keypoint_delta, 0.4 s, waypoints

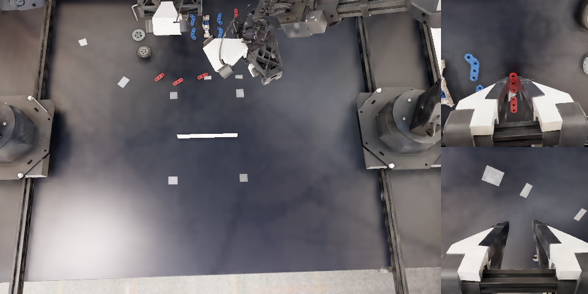R 78 733 397, -2 100 3, -46 -3 89, 26. L -116 764 532, 0 100 1, -100 1 -4, 8. Camera 785, 0 97 25, 100 0 0

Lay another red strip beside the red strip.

R496500500503499496499499504 L500506501484499497514500498
